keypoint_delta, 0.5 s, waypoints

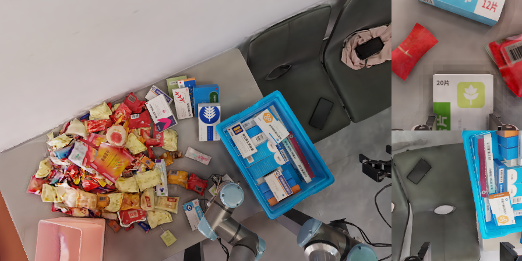R 522 827 27, -16 87 47, -95 -1 -30, 80. L 121 1234 -109, 0 100 -1, -66 0 75, 60. Camera 1248, 0 99 11, 100 -1 0

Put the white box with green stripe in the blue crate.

R500500500504500502496500499 L500340500504500499494501501
